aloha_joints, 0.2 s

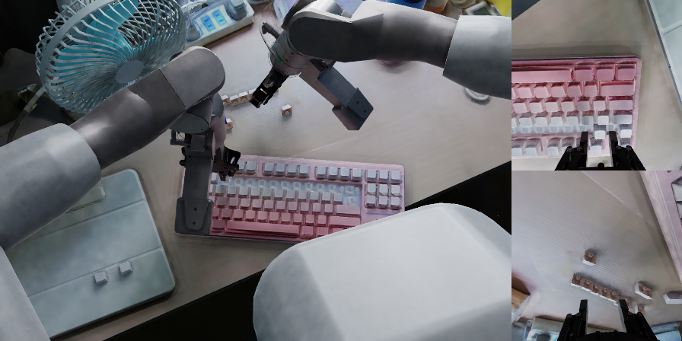R joints 73 36 -87 -81 -76 -62 29, 509 -121 65, 26 17 -95, -52 85 1, 38. L joints -88 11 110 -76 23 -49 -56, 410 9 48, 0 -1 -100, 45 89 -1, 25. Camera 33 87 986, 35 -14 -93, -37 -93 0
[-1.535, 0.199, 1.927, -1.324, 0.403, -0.854, -0.985, 0.36, 1.278, 0.621, -1.526, -1.421, -1.323, -1.082, 0.500, 0.54]

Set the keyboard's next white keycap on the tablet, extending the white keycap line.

[-1.515, 0.196, 1.930, -1.310, 0.430, -0.852, -0.970, 0.33, 1.278, 0.621, -1.526, -1.421, -1.323, -1.082, 0.500, 0.53]
